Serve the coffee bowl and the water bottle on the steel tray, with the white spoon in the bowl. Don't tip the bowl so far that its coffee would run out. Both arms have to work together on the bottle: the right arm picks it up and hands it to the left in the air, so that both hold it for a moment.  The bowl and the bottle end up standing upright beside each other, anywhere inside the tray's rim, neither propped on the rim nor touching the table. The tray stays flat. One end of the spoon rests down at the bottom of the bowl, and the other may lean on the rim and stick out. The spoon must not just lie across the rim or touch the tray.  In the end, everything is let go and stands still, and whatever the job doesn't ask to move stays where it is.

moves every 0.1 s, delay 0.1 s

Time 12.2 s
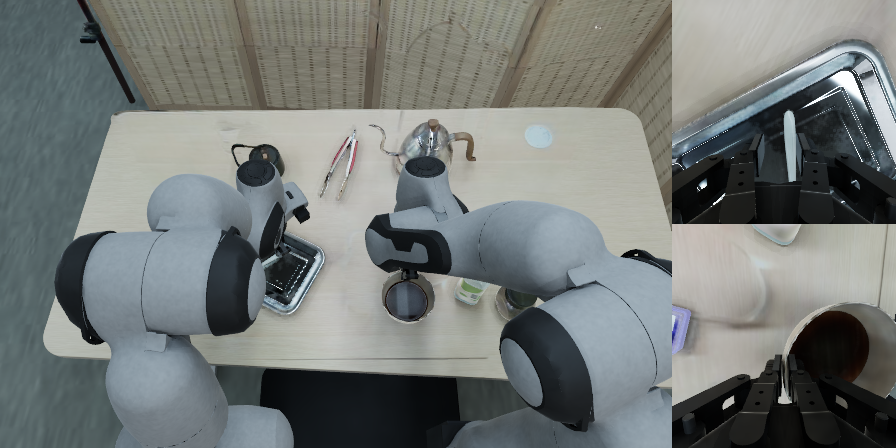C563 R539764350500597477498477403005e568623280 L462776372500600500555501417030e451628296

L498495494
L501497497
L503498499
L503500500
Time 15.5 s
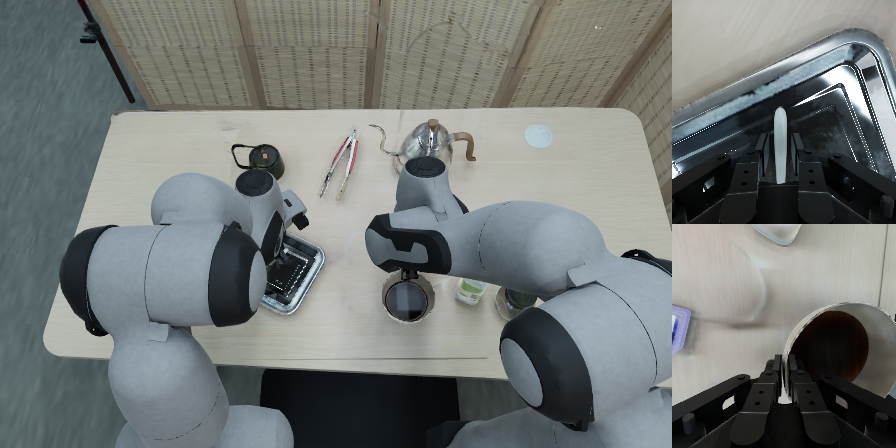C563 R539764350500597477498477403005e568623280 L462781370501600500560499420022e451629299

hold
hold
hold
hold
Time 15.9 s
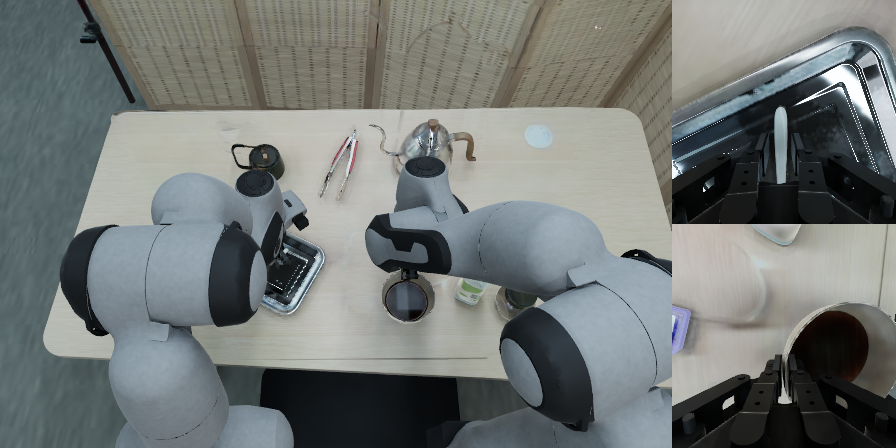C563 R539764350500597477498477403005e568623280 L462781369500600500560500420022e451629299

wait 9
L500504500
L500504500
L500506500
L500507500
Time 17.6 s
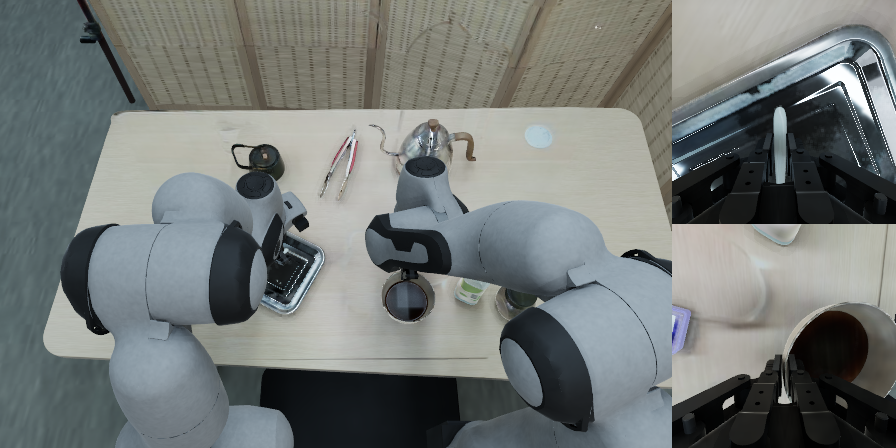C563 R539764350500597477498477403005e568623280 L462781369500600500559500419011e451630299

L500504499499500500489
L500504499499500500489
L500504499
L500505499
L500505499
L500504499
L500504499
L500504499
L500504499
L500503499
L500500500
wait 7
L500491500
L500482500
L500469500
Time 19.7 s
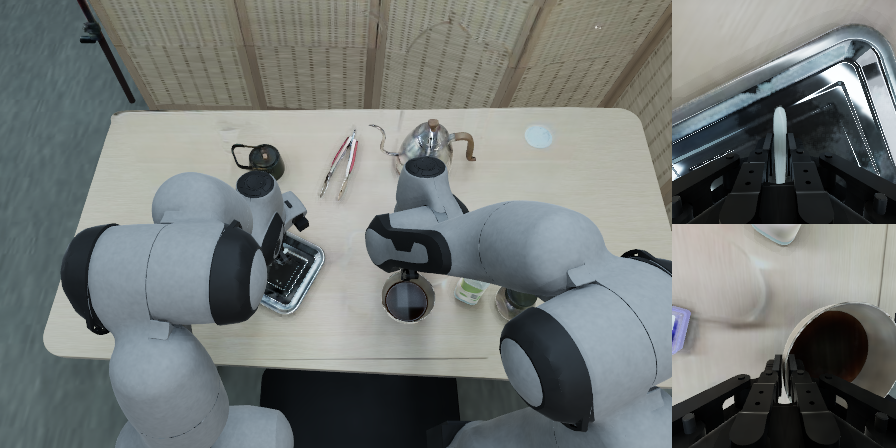C563 R539764349500597477498477403005e568623280 L462781369500600499559499419011e451629299

L501457501
L501451501
L502451501503500499490
L501462499503501499490
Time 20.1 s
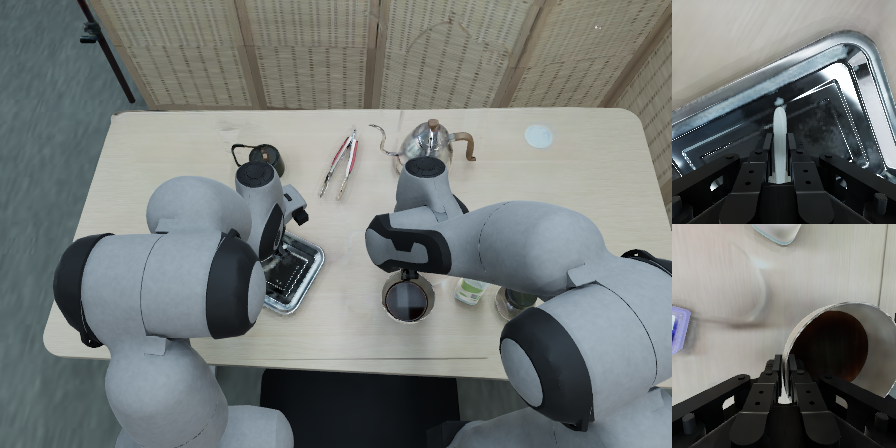C563 R539764349500597477498477403005e568623280 L461775370499600498560499420011e452627295

L501474497503501498490
L501484495502501498490
L501490494
L501491494
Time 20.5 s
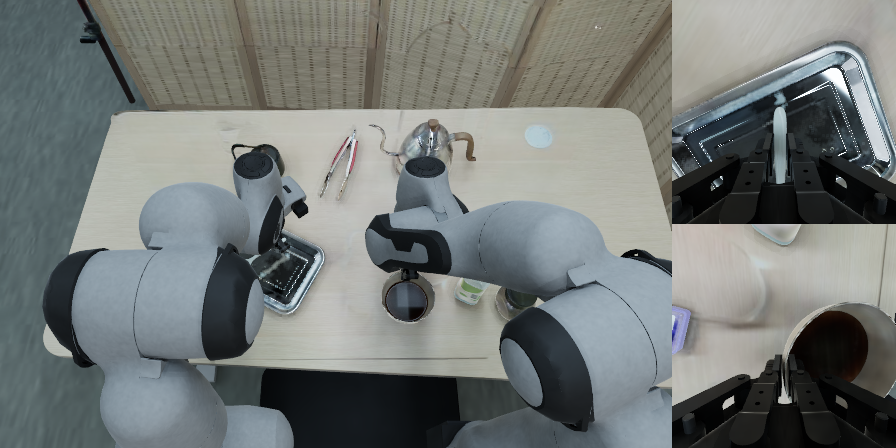C563 R539764349500597477498477403005e568623280 L461769371499600499560500420011e452625289

L501490496
L500490497
L499492498
L499495498
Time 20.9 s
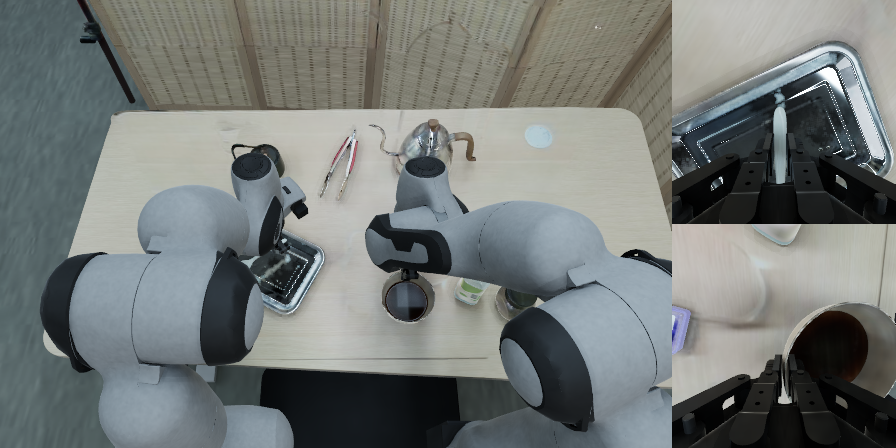C563 R539764349500597477498477403005e568623280 L462767370500600499560499420011e452624288

L500498499
hold
hold
L501502501
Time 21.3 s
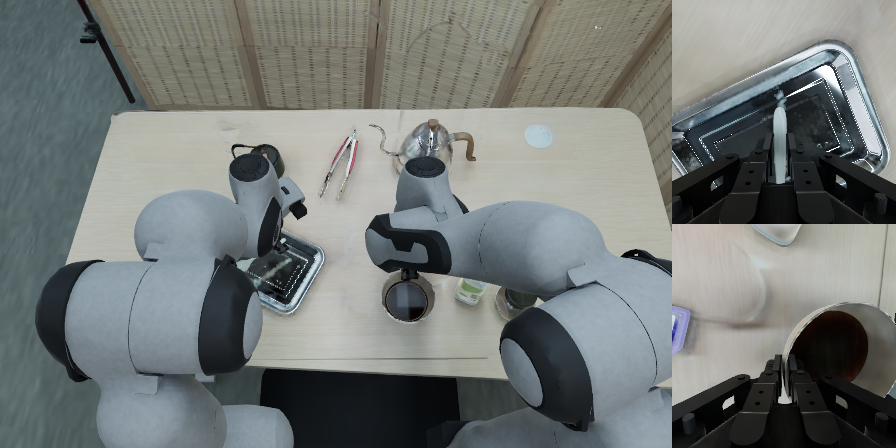C563 R539764349500597477498477403005e568623280 L462766369501600500559500419011e452623286

L500502501
L500502501
L500502501
L500502501
L500502501
L500502501
L500502501
L500501502
L500501502
L500500503
L500500503
L500500503
L500500502
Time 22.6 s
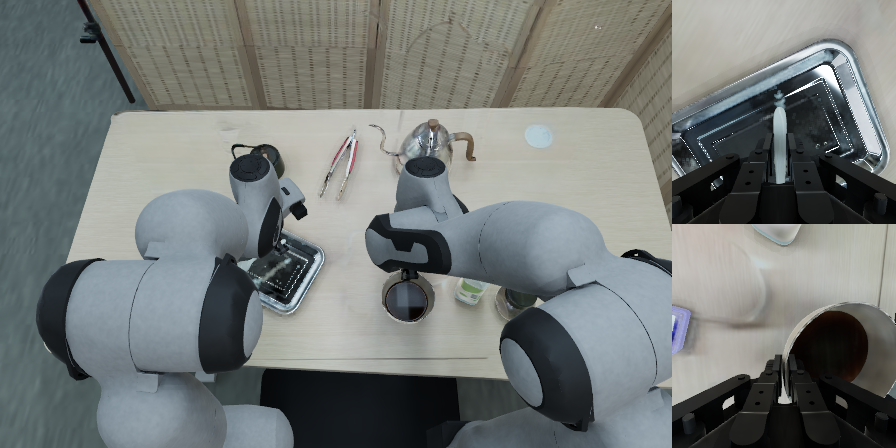C563 R539764349500597477498477403005e568623280 L462767369501600500559500419011e452624286

hold
hold
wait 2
R493500503 L490496504503499497490
R485499506 L481492507506499494490
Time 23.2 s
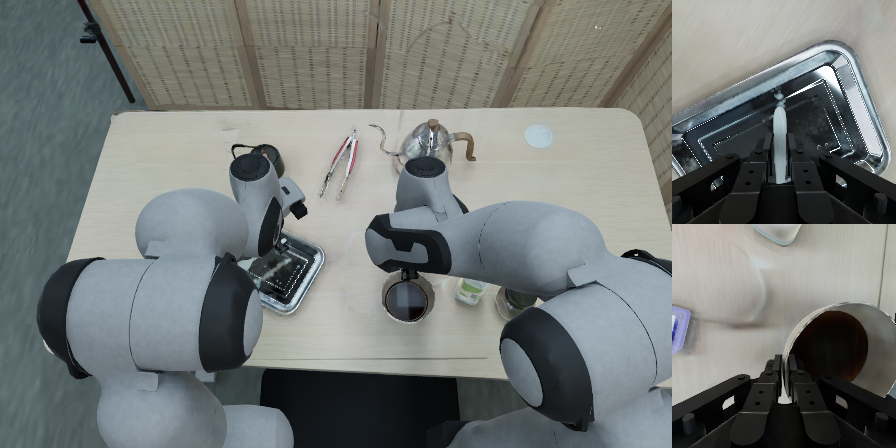C563 R539764349500597477498477403005e568623280 L462767369501600500560500420011e452624286

R469499512 L461483514511498488490
R454499519 L444476517515497484490
R441500525 L432470518518497482490
R452502520 L446474511515498487490
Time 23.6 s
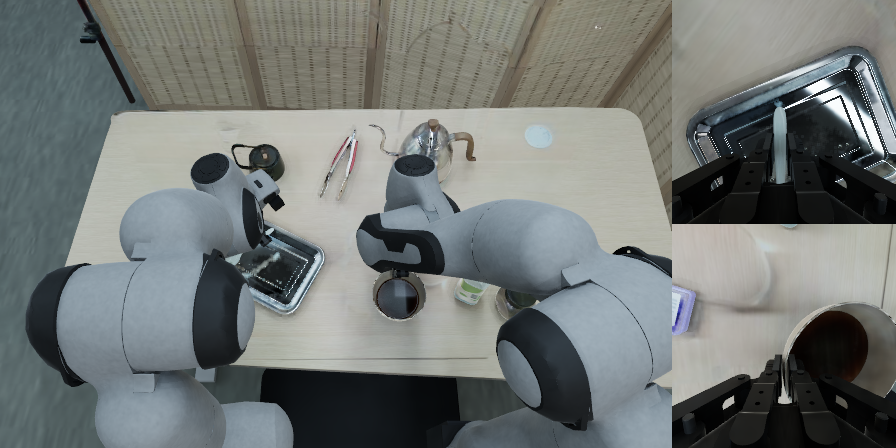C563 R534763351500598479499479402005e567623281 L455764374512599508562498422011e450623286

R451503521497501500495 L446470513516499486490
R450503522496501499495 L448468517517499483490
R443502526496501498495 L442464522519499479490
R437501528497501498495 L443465522518499480490
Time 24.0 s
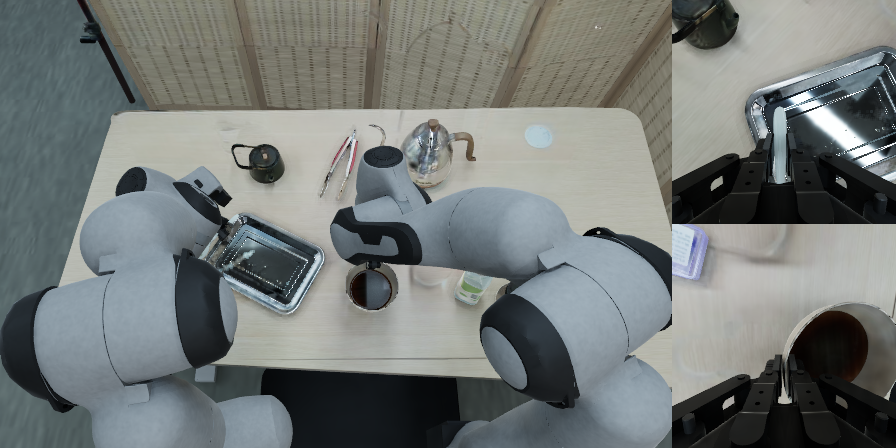C563 R517762357498598480499480402005e563626288 L433756379529592527567500426011e445623282

R434502529497501497495 L448469520517499482490
R435503529497500497495 L467479516512500487490
R436504530497500497495 L483489512508501491490
R437505531498500497495 L498496509504502495490
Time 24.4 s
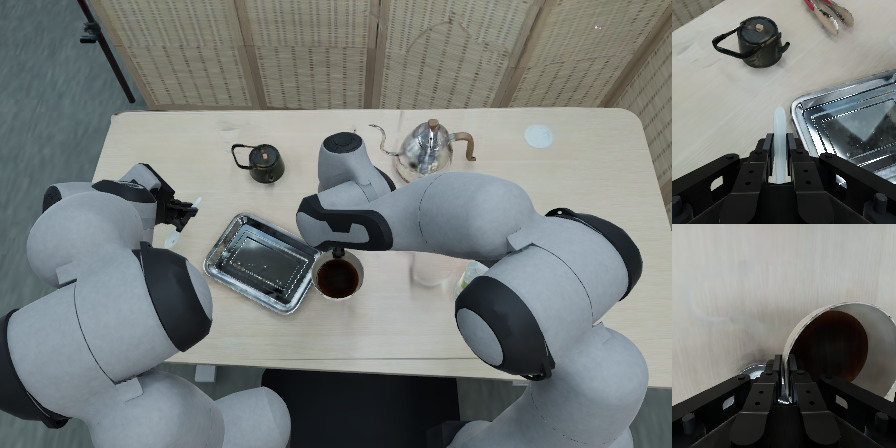C563 R498761363497598479499479402005e557632296 L416747384542580542570501429011e440623282

R437505532498501496495 L505499506502503497490
R436505532498501496495 L507499503501503498490
R435505531498500496495 L506499502
R435505532498500496495 L506498501
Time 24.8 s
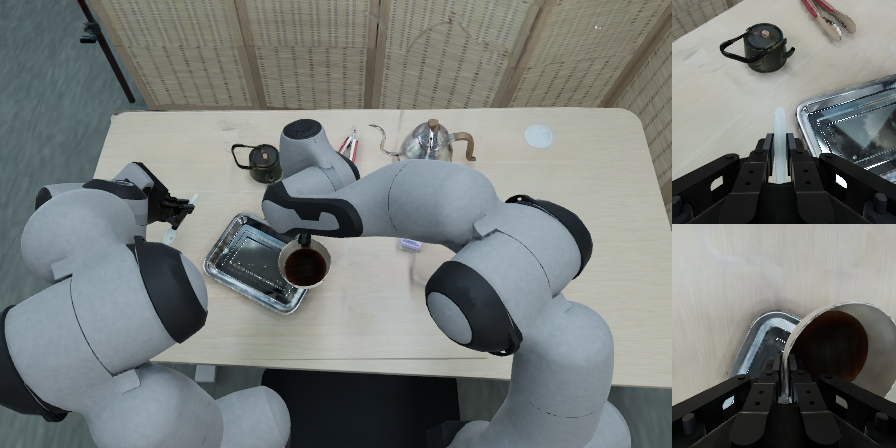C563 R482761369496598479499479402005e551638304 L415747385544578544570501428011e438624283

R435506532498500496495 L506498501
R436506533499501496495 L505498501
R436507534499501496495 L503499501
R440510533500501495495
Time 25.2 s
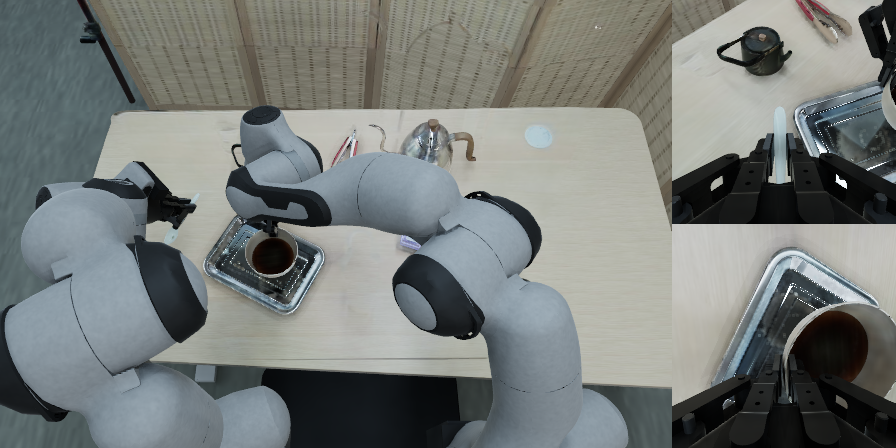C563 R461760376496597478500477403005e541651312 L416747386546578543569500427011e438624284

R444512532500500495495
R458522526500500495495
R471530520500500495495
R484537514501501495495
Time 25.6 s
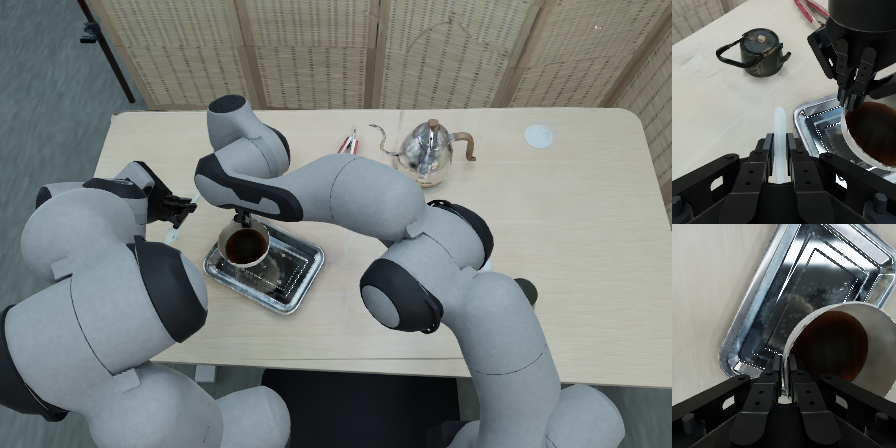C563 R447761382496597476500476403005e532666316 L416747386546577543568500427011e438624284

R492539511501501496495
R496532508501501496495
R497524507502500496495
R496514506503500496495
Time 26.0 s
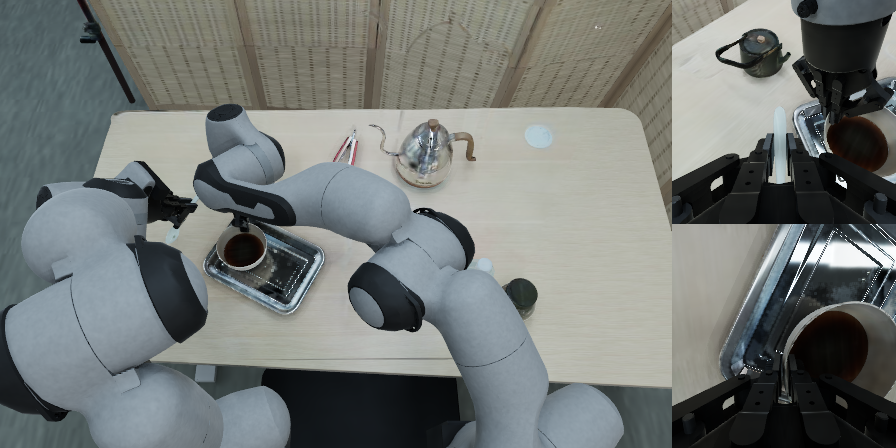C563 R445771384497597475499475403005e529675319 L416747386546577543568500427011e438624284

R496508505503499497495
R495504505503499497495
R496503505503499497495
R496504504503499497495
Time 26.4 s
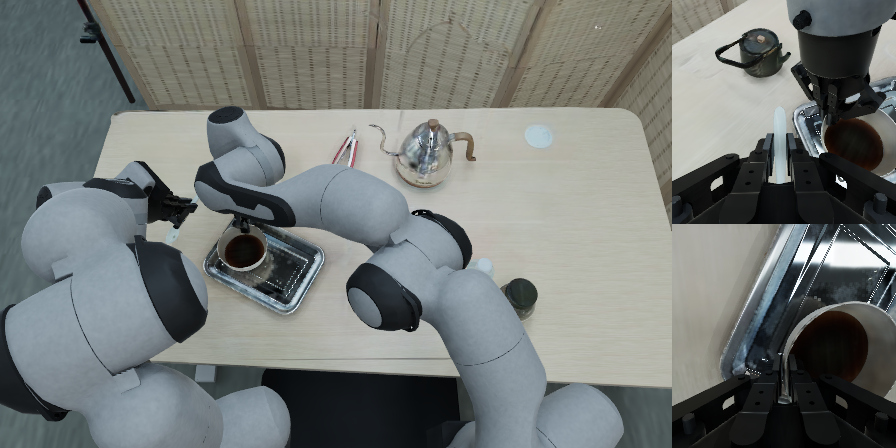C563 R445773385497597475498474403005e528677319 L416747386546577543568500427011e438624284

R497505503503499496495
R498505502502500497495
R498503501501500497495
hold
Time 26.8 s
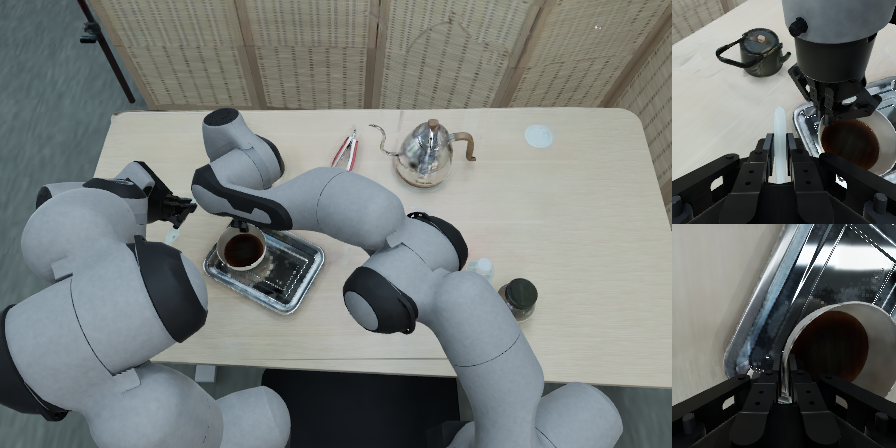C563 R444774385499597477499477403005e527679319 L416747386546577543568500427011e438624284

R501501501
R502501501
R502501501
R502501500
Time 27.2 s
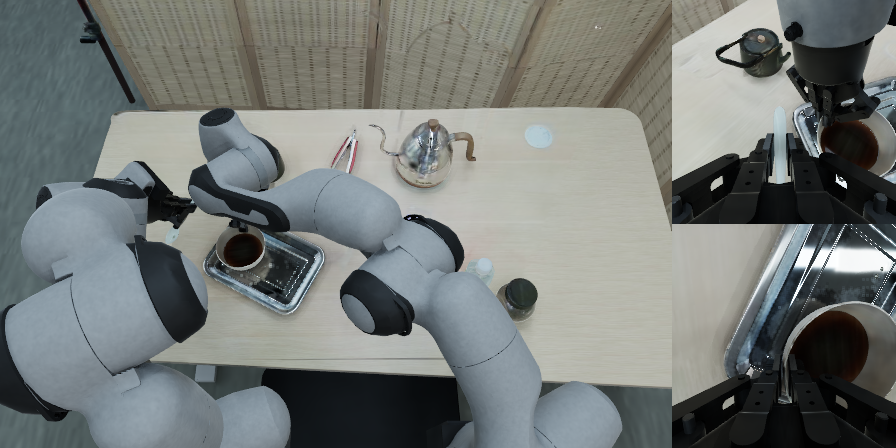C563 R443774385500597477498477403005e526680318 L416747386546577543568500427011e438624284

R502501500
R502501500
R502501500
R502501500
R502501500
R502501500
R502501500
R502501500
R502501500
R501501500500500500527
R501501500500500500527
R501501499500500500525
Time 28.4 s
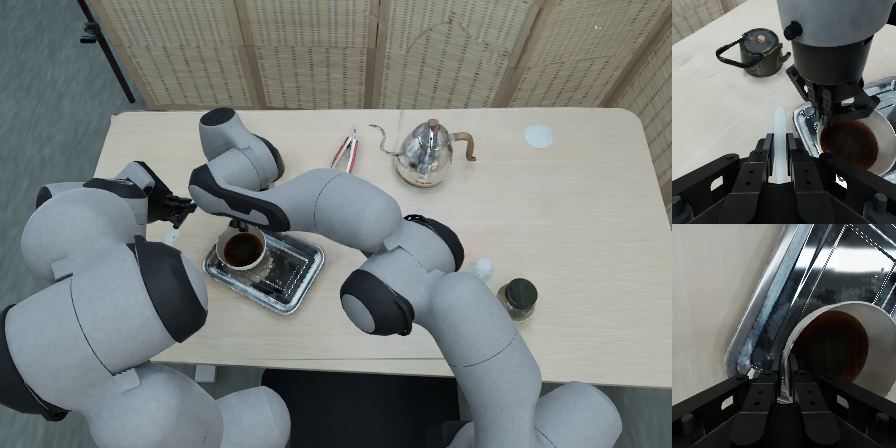C563 R444774386500597477498477403011e526680319 L416747386546577543568500427011e438624284

R499499499500500501516
R498485501501500501507
R497472504
R503458505501500501530 L511500499
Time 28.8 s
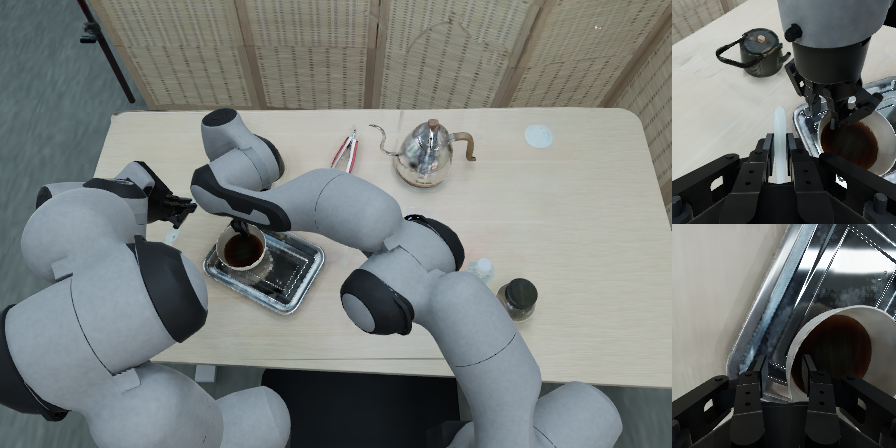C563 R444774386500597477498477403032e526680319 L416747386546577543568500427011e438624284

R511447505501500501530 L522500499
R532451496501501500527 L545499497
R550460486501501499519 L564499494
R570470474501502499509 L579498490
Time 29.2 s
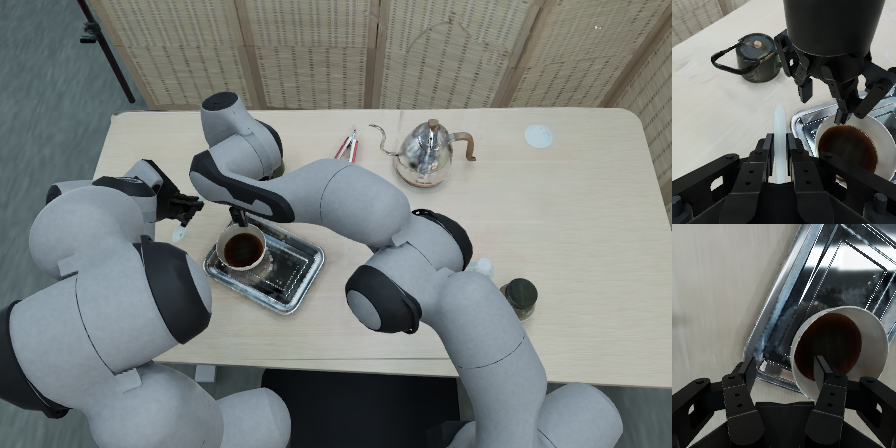C563 R447763390499598480497480402057e529673318 L422747388546577544568500427011e440623284

R582476466501502499500 L586495487
R590478459502502500500 L577498485
R594480452502501500500 L565501485
R595481449502502500500 L542516486
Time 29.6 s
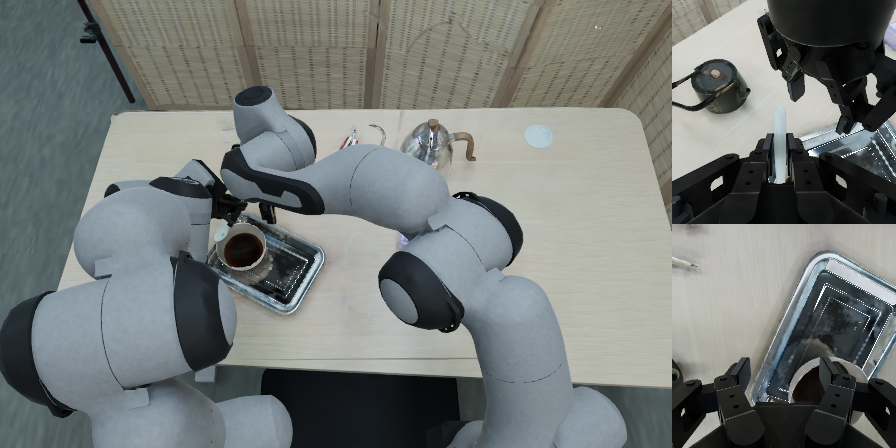C563 R467757388500599483493483402062e541653313 L447748388547577543567500426011e446622282

R594481448502502501500 L524529488
R592479452503503502500 L508538490
R591477455504503502500 L500543493
R590477458504503502500 L498537496
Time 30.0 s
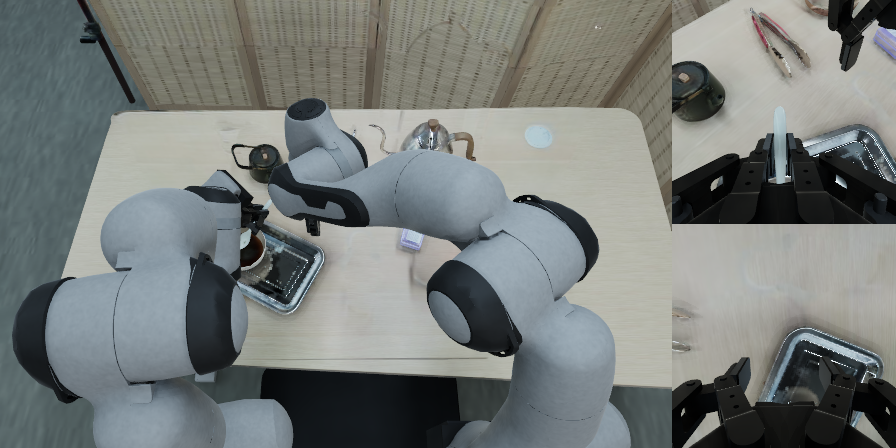C563 R492754378502599485491485401062e553636301 L456755385547577544569500428011e448623284

R588477459505503502500 L498528500
R586478460505503503500 L499516504
R585478460505503503500 L499506505
R584479461505503503500 L499501504
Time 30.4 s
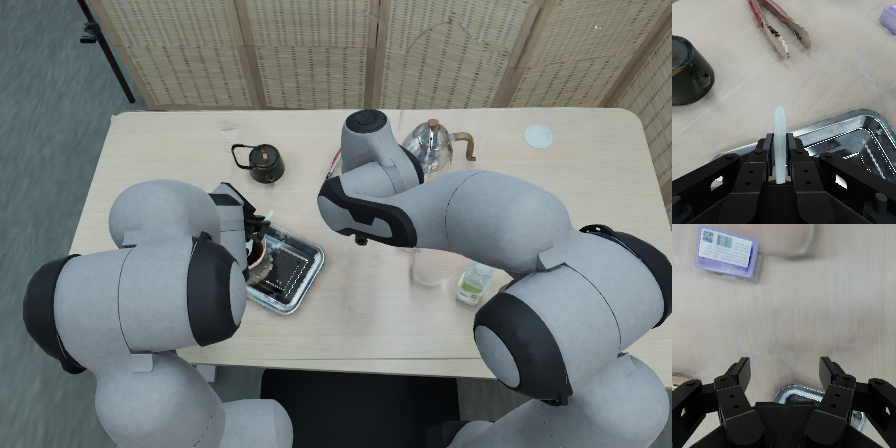C563 R515750371502599488488489401062e562626288 L456764383546578543569499428011e447625291

R583479461505504503500 L499499503
R581480462506504503500 L499499502
R580481463506503503500
R579486464506503503500
